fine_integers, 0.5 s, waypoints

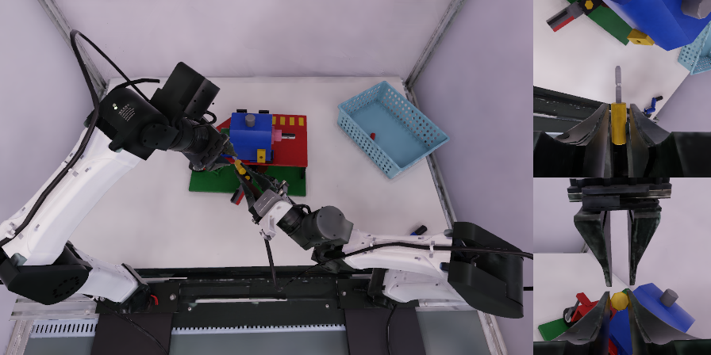R 209 27 300, 58 74 34, 56 -67 49, 15. L 244 61 306, 44 -26 -86, 56 -67 49, 17. Camera -89 -10 837, 47 -2 -88, -2 -100 1
20856,2679,29997,-12377,-10942,-23221,1498,24410,6064,30617,25002,9665,4611,1682

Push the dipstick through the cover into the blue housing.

20822,2600,30177,-12341,-10890,-23250,0,24154,6513,31158,24957,9909,4652,1668
